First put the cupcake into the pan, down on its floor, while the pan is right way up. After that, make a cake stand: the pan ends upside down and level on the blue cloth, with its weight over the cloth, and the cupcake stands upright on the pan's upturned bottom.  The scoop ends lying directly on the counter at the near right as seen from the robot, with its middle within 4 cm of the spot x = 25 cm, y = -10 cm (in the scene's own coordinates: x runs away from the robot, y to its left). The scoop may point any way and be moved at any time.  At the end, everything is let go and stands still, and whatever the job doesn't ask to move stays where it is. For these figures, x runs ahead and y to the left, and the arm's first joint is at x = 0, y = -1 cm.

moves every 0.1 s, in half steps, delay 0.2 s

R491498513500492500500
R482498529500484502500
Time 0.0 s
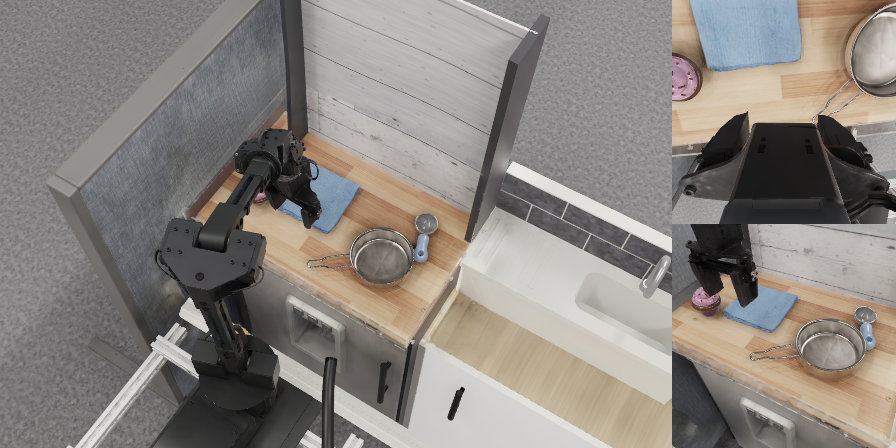C559 R482754406508600497421508561056

R461496555498458504500
R445496576499434508500
R437512578497424510500
R441522572495420508500
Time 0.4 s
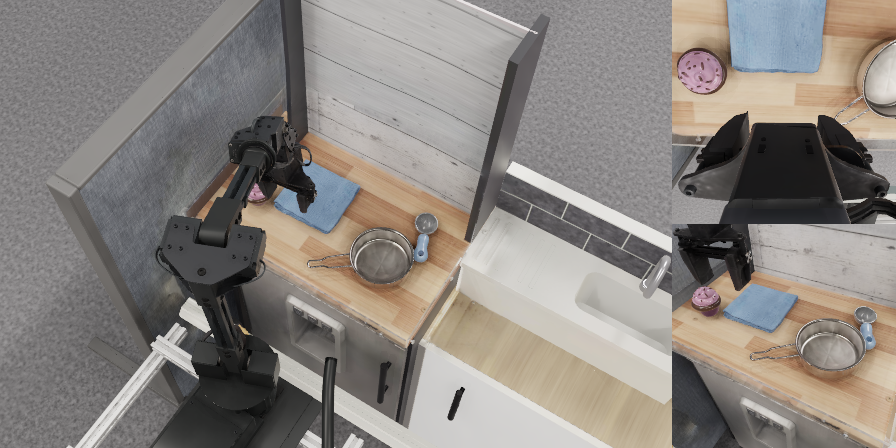C559 R478751413507600501410506542056

R452544559494428506500
R459566547496440506500
R476560528496468504500
R489542513498492502500
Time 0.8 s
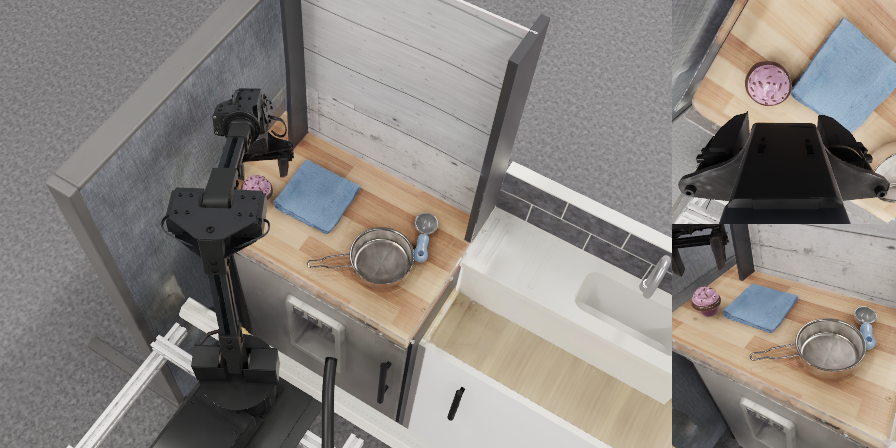C559 R468755425501600501401501488056

R495522508
R494514506
R496514506
R494512506
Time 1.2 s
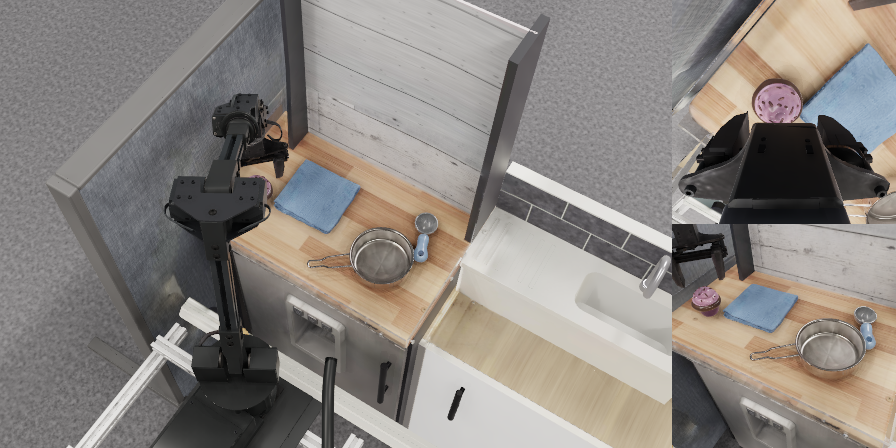C559 R466760427500600501402500479056

R494512504
R496512504
R496508504
R498504504
hold
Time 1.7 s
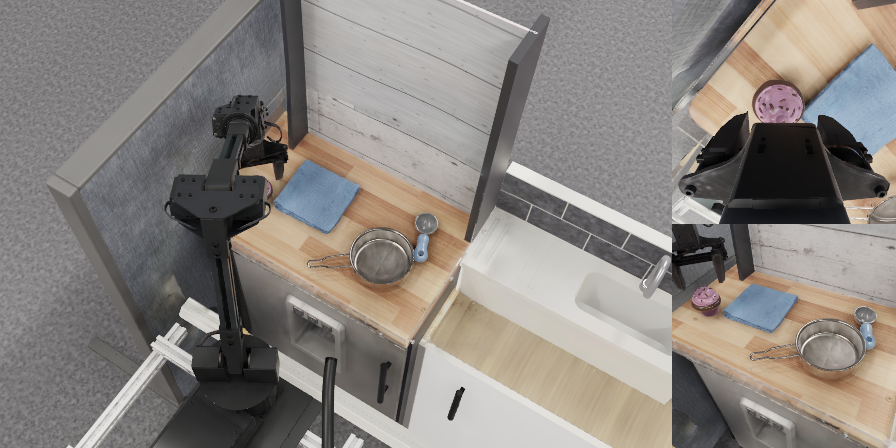C559 R466761427500600500402500479056

hold
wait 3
R498516498
R496530496
R493532492
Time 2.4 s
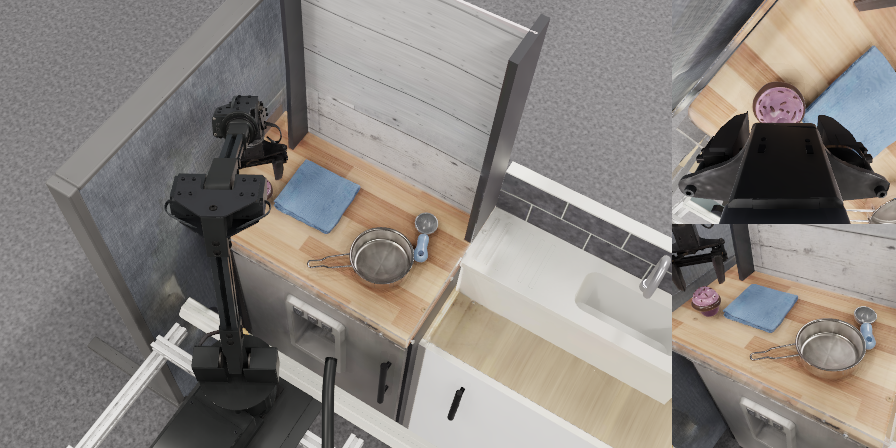C559 R466762428500600501402500479056

R495526492
R497522490
R499520492
R499520492
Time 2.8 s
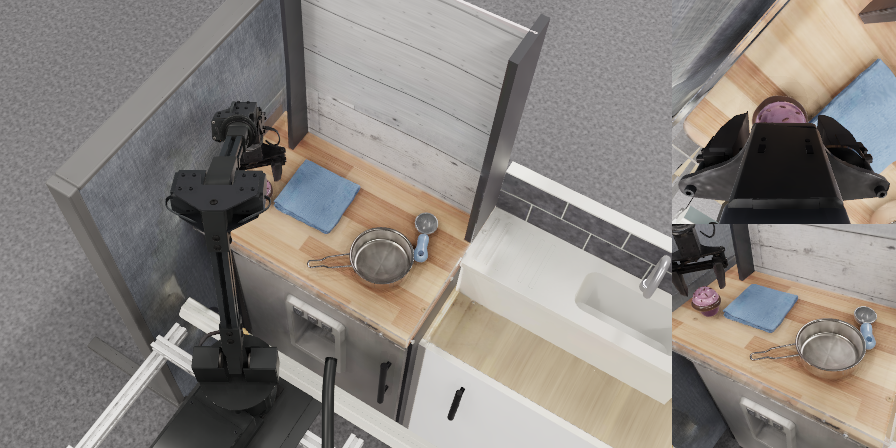C559 R465765430500600503402501478056

R499520490
R499516490
R499516492
R500516494
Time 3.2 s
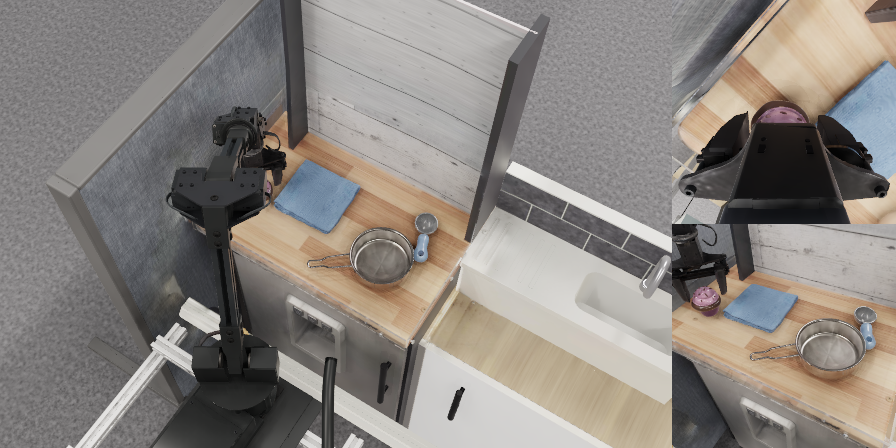C559 R465768430500600503402501478056

R499512492496502500484
R499506492498502500484
R499504492498500500491
R499504492498500500491
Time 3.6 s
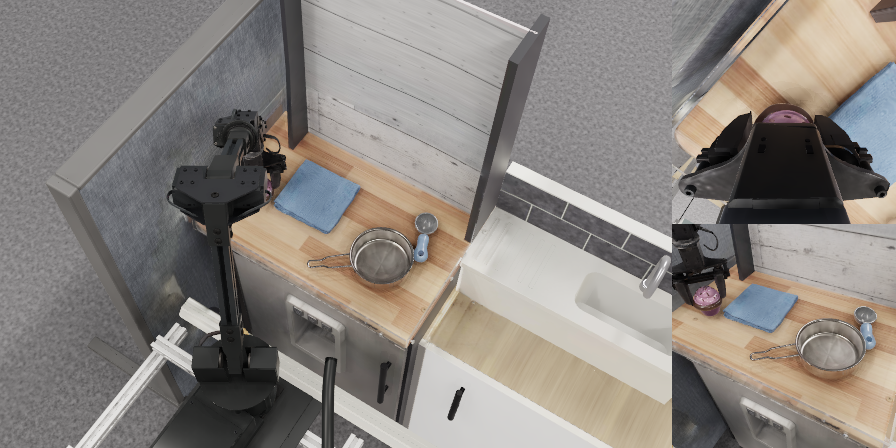C559 R465770430500600503402500478050

R499504492498502500491
R499506492
R502504494
R502504494
R502502496
R500502496
R500502494
hold
R500502496
R502502496
R502502496
R500502496
R500502496
hold
R502502496
R502488496
R502474496
R531450478498516500490
R563426458498532500490
R591428450502542500490
R609430453510546497490
R615446442506548498490
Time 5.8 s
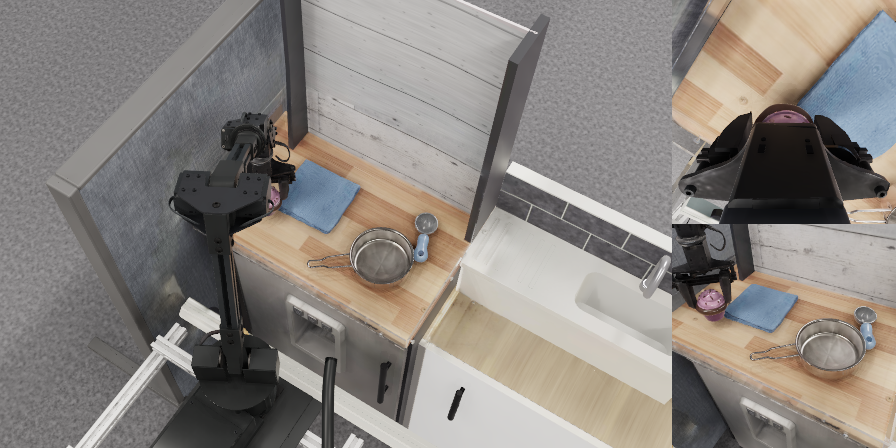C559 R471766422499600496400499491050

R616456438506548498490
R618464436506548496490
R618470436506548496490
R612488437504548498490
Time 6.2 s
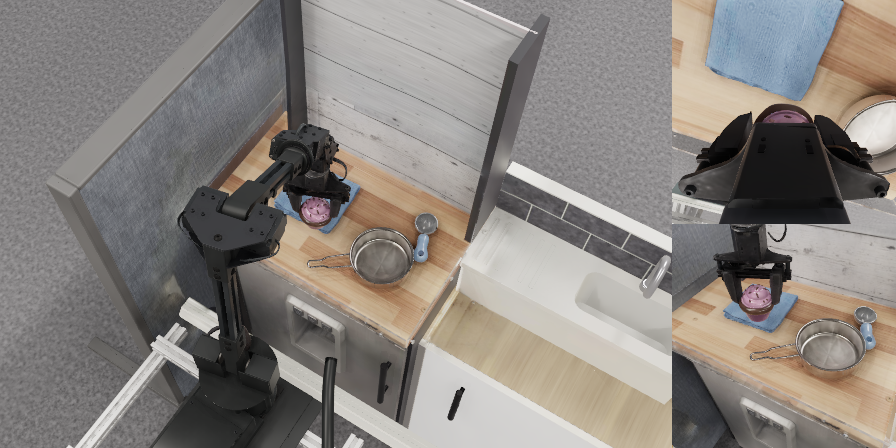C559 R492760411499600498403499523050

R604500439504550498490
R566506464504530496490
R527512488504510496490
R508506499
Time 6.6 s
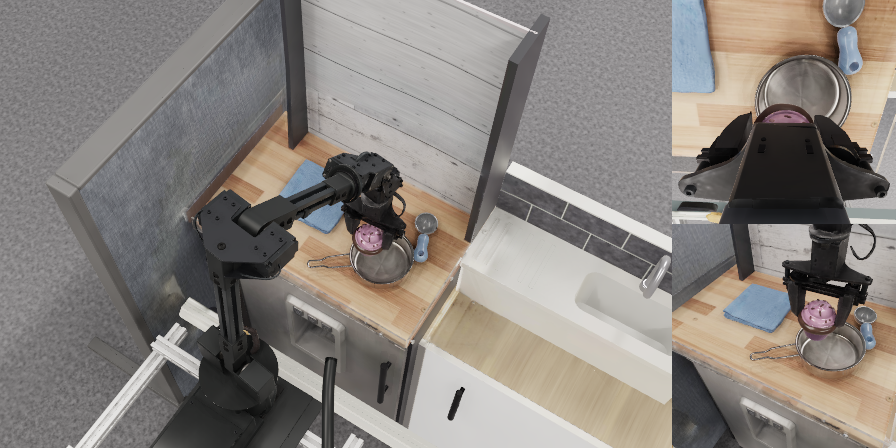C559 R511759399499600500414500552050

R504498500
R506496504
R506496502
R504496504
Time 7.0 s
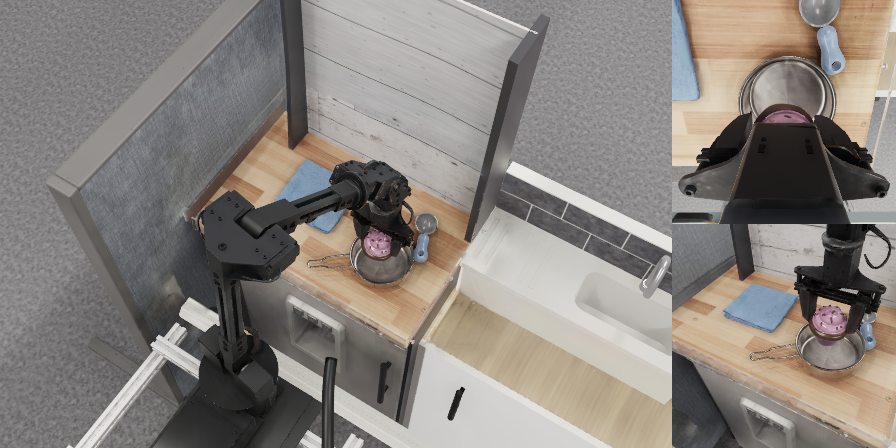C559 R513760398501600501416500554050

R506494504
R504496504
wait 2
R504516498
R506530496
R504532496
R502524496
R500520496
R500518496
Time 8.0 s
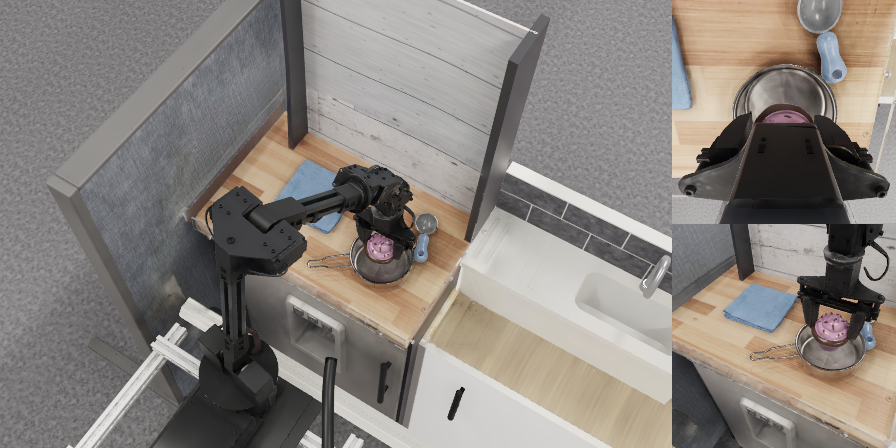C559 R514764398502600502416501554050

R500518496
R500518498
R500514498
R500512498
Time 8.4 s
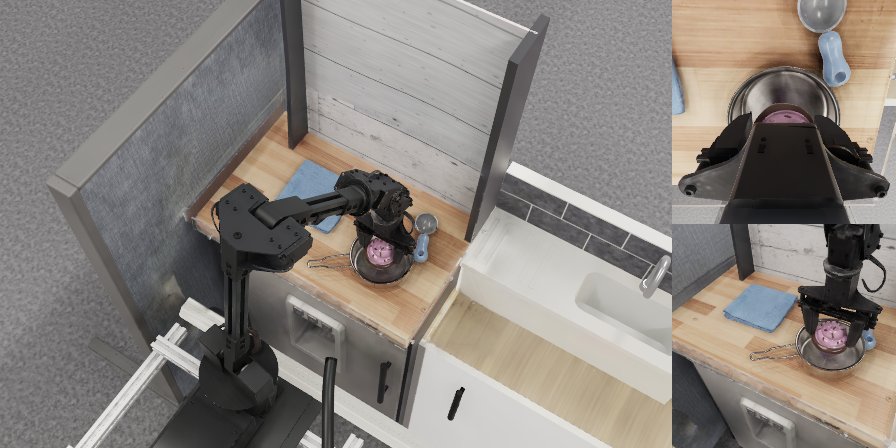C559 R514767398502600502416501554050

R498514498
R500510498500500502514
R500504498500502502507
R500502498498500500505
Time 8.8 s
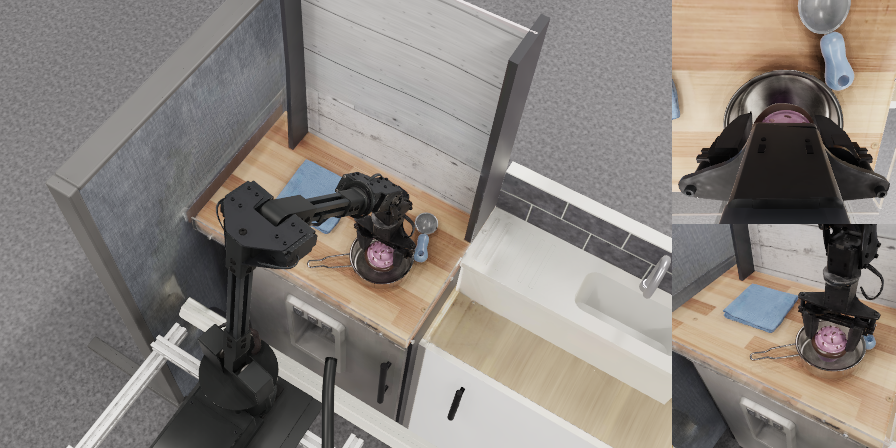C559 R514770398502600502416501554051

hold
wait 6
R502484500
R502466500
R502448502
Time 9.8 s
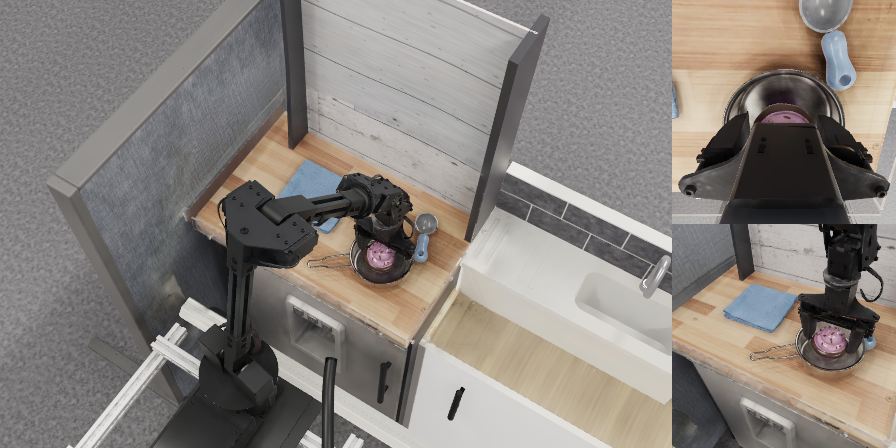C559 R514770398501600501416500554055

R506432504
R510446507506500494500
R511466509509500491500
R506480504506500496500
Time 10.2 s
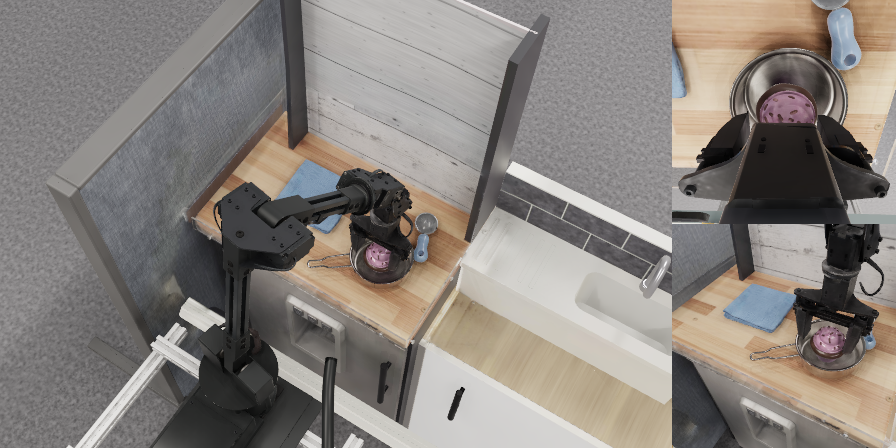C559 R512766396495600496416498554055

R506482504506500496500
R506482504506500494500
R504482504504500496500
R504486504
R502492502
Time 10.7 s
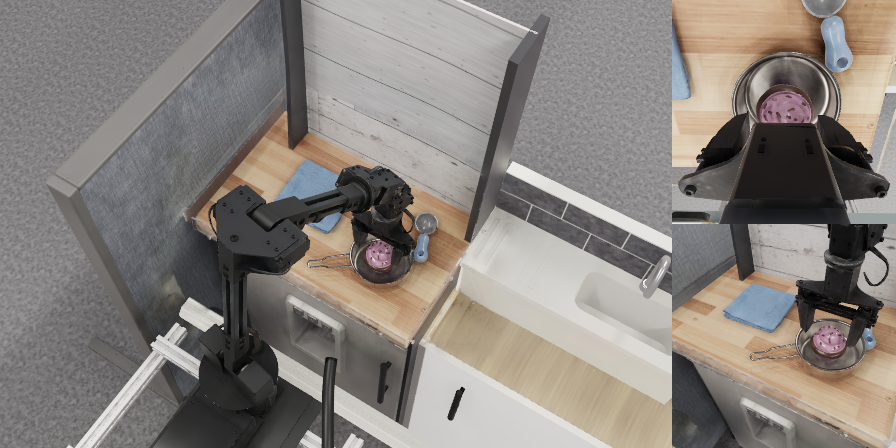C559 R513764397497600498416499554055

R502494502
hold
hold
hold
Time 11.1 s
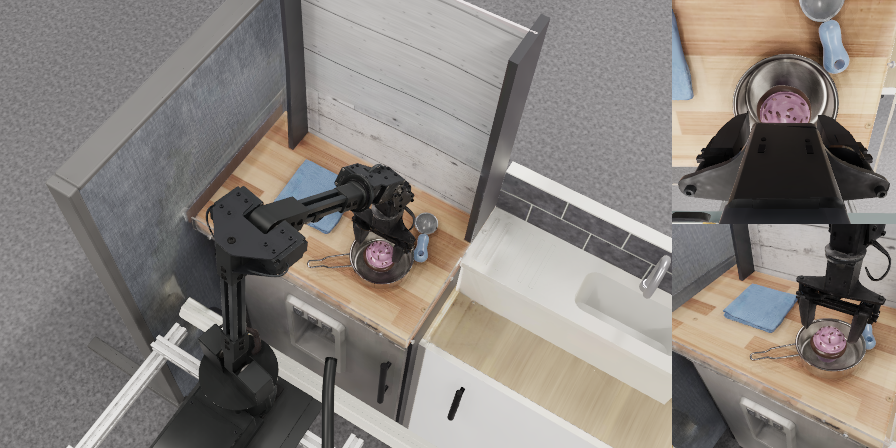C559 R513763397498600499416499554055

hold
R496516500
R496528500
R494534500
R492534501
R488534497
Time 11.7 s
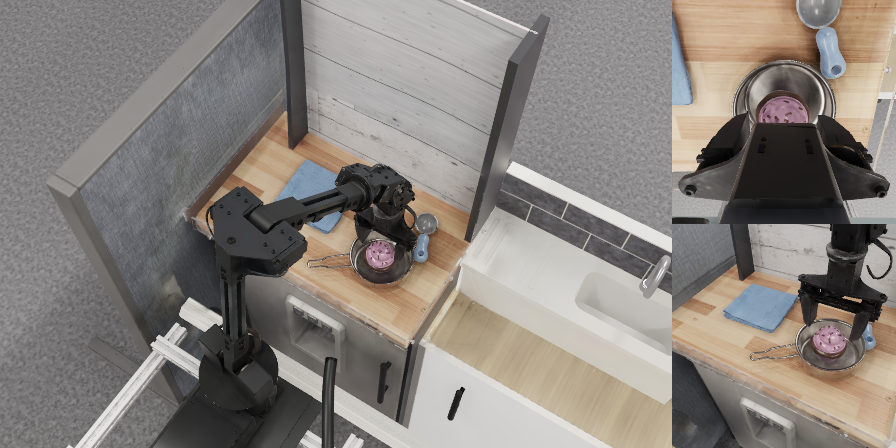C559 R514763398500600501416500554055

R490532497
R490528497
R490532497
R490534497
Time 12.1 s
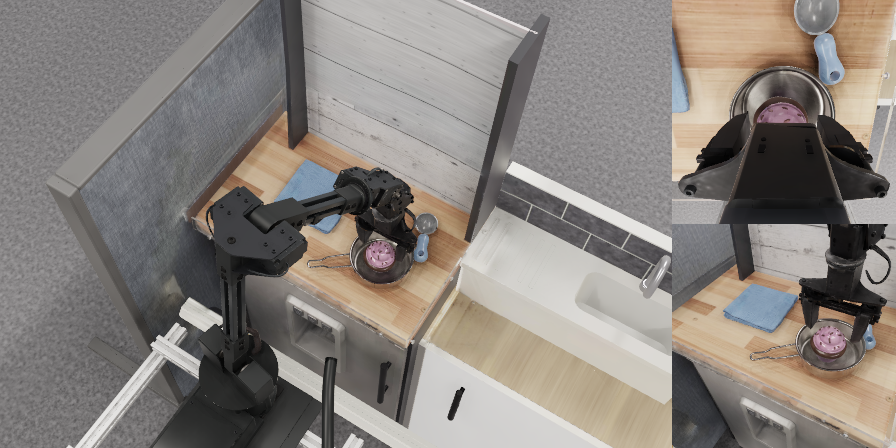C559 R515764398503600503416500554055

R490536497
R490530497496500504485
R490522497496500504485
R492520497496500504491
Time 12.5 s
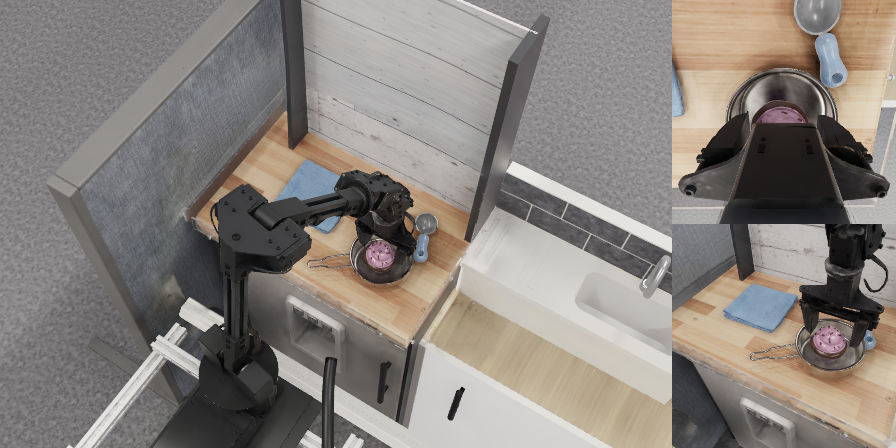C559 R515767398503600503416501554052

R490520497496500504500
R490520499
R492520497496500504500
R492518497
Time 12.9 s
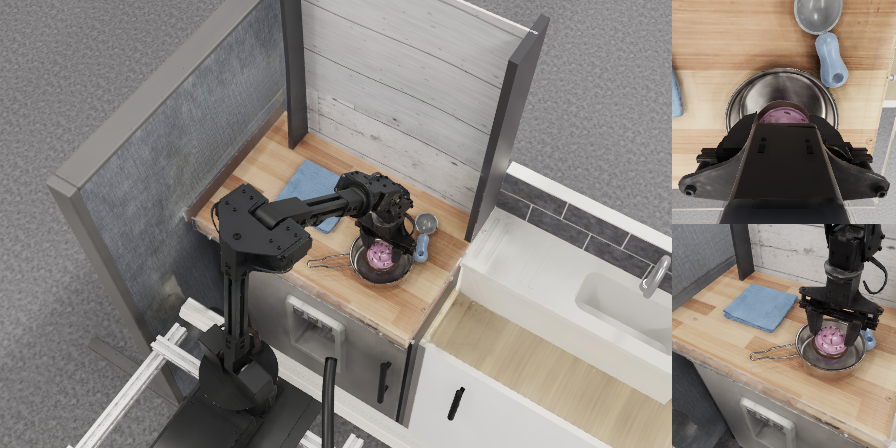C559 R515767398503600503416501554042

R494514498
R494514498
R494510498
R494510498
R496512498
R494512498
R496510496
R496510498
R494510498
R496510496
R496510496
R494510498
R496504498496500502515
R496500498496500502515
R494500496498498502508
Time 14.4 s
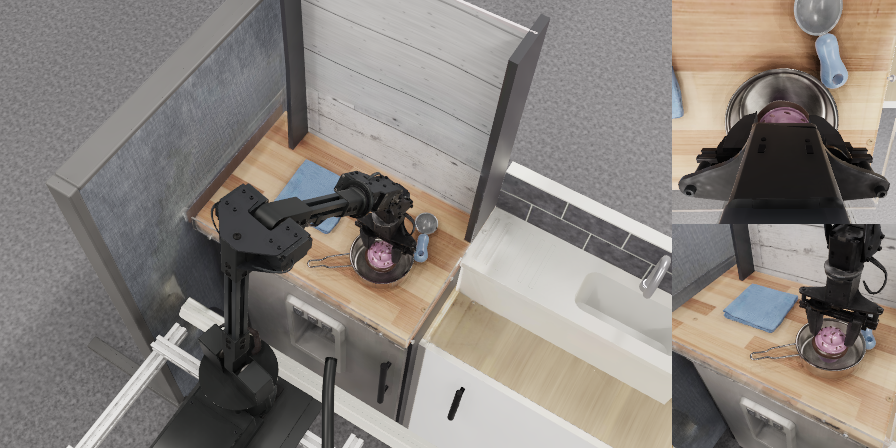C559 R514768398503600503416501555045

R500490500
R502488500
R504486504
R504488504
